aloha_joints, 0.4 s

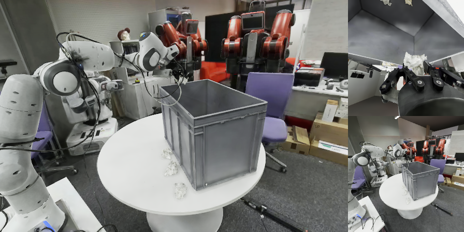R joints -8 27 6 -75 -6 146 -1, 858 -51 506, 69 -7 -72, 1 100 -8, 53. Camera 57 -757 742, 64 65 -41, 68 -73 -7
[-0.134, 0.467, 0.099, -1.303, -0.101, 2.551, -0.024, 0.61]

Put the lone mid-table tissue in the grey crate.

[-0.145, 0.506, 0.120, -1.246, -0.073, 2.536, -0.073, 0.15]
